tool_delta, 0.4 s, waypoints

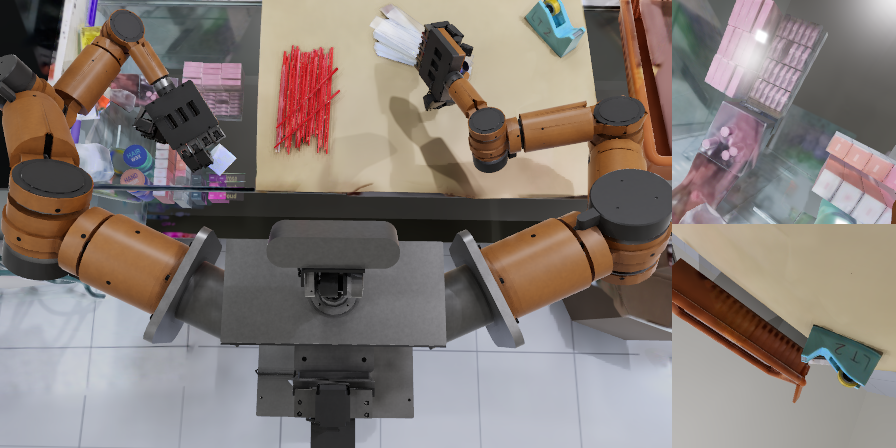R 326 1194 687, 84 50 23, 17 18 -97, 28, tips -97 -78 145, -96 -114 149, -63 -118 143, -38 -90 41, -19 -109 34. L -398 1243 483, -31 94 16, 89 34 -30, 69, tips -94 70 152, -115 139 150, -90 155 144, -36 90 43, -19 109 34. Camera 1270, 0 98 22, 100 0 0

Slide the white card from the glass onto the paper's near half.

R500500500500500500499t501500500i500500501m500500500r500500500l500500500 L492537487500500500501t499500500i501498499m501499499r500500500l500500500
